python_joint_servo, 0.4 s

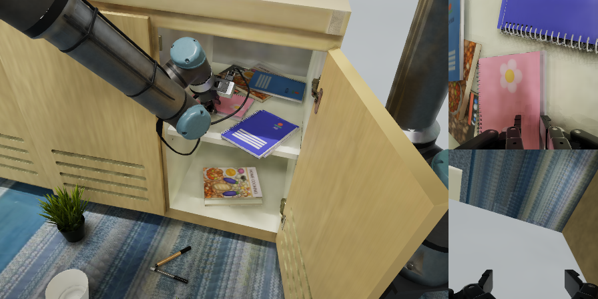R joints 15 -99 91 -91 -64 -71, 364 -852 870, 47 -2 -88, 2 100 -1, 88. L joints 27 -47 96 -171 -70 242, 547 -109 473, 53 -29 -79, -70 38 -61, 26. Camera -326 -4 1006, 77 -13 -63, -11 -99 6
right.servo_j([0.269, -1.730, 1.584, -1.593, -1.112, -1.239])
right.gripper.move(0.088)
left.servo_j([0.468, -0.825, 1.669, -2.982, -1.224, 4.216])
left.gripper.move(0.026)

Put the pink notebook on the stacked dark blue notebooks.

left.servo_j([0.473, -0.838, 1.646, -2.943, -1.227, 4.221])
